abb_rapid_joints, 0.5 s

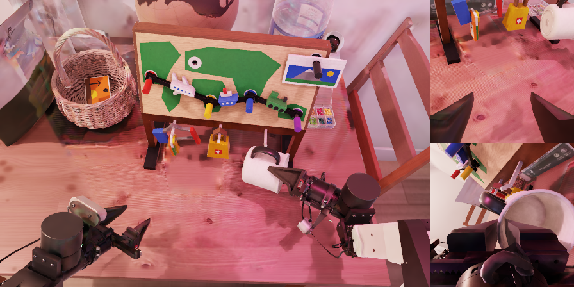R joints 2 101 29 65 -55 -127, 363 -149 143, 54 84 -8, 38 -33 -86, 7. L joints -24 52 21 0 14 -6, 259 146 130, 66 -55 -51, -52 -83 22, 64. Camera 0 4 849, 52 -3 -85, -1 -100 3
T_ROB_R: MoveAbsJ [1.7,100.9,28.7,64.8,-55.1,-127.0], vmax, fine, tool0;
T_ROB_R: g_MoveTo 7.5;
T_ROB_L: MoveAbsJ [-23.6,52.0,21.0,0.5,13.7,-5.9], vmax, fine, tool0;
T_ROB_L: g_MoveTo 63.9;

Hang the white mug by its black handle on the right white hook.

T_ROB_R: MoveAbsJ [1.5,101.9,30.9,66.0,-57.4,-129.3], vmax, fine, tool0;
T_ROB_R: g_MoveTo 0.0;
T_ROB_L: g_MoveTo 64.9;
